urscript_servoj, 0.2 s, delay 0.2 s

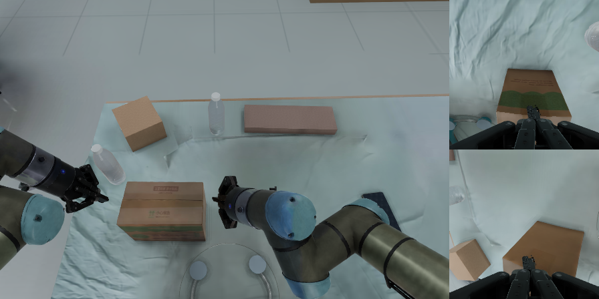R joints 118 -76 110 -161 -81 -63, 500 20 210, 43 41 -80, -88 1 -47, 0. L joints 74 -85 108 -120 -115 74, 511 325 213, -1 -42 -91, 100 -2 0, 0. Camera 221 10 887, 54 -1 -84, -3 -100 0
servoj([2.0635, -1.3235, 1.9212, -2.8067, -1.4157, -1.1042]) # right
rq_move(254) # right
servoj([1.2874, -1.4776, 1.8829, -2.0945, -2.0008, 1.2951]) # left
rq_move(255) # left

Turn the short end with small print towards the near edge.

servoj([2.0781, -1.2209, 1.9430, -2.9331, -1.4244, -1.0921]) # right
rq_move(255) # right
servoj([1.2798, -1.4079, 1.9483, -2.2338, -2.0001, 1.2865]) # left
